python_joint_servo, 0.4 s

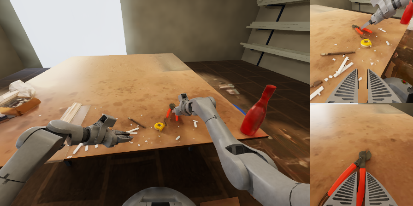R joints -40 -1 -9 -75 1 -55 7, 639 -128 33, 74 17 -65, 23 -97 0, 21. L joints 83 38 -7 -129 -13 55 -45, 357 166 72, 54 -55 -64, -71 -70 0, 25. Base. Camera -113 26 598, 84 0 -55, 0 -100 0
right.servo_j([-0.700, -0.024, -0.161, -1.315, 0.023, -0.959, 0.123])
right.gripper.move(0.021)
left.servo_j([1.447, 0.660, -0.124, -2.255, -0.227, 0.966, -0.781])
left.gripper.move(0.025)
base.move(0.000, 0.000, 0.000)

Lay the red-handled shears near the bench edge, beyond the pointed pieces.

right.servo_j([-0.680, -0.026, -0.159, -1.399, 0.023, -1.058, 0.126])
right.gripper.move(0.011)
